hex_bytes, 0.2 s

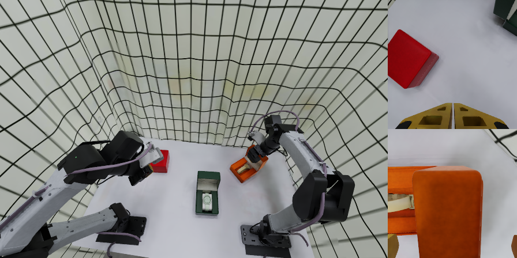R 343 649 418, 1 97 23, 85 -13 51, 87. L -157 536 271, 36 85 37, 55 12 -82, 0. Camera 793, 2 75 66, 100 -2 0

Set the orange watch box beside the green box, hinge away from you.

7FA80384B8038007EB118800800800800800800FFF
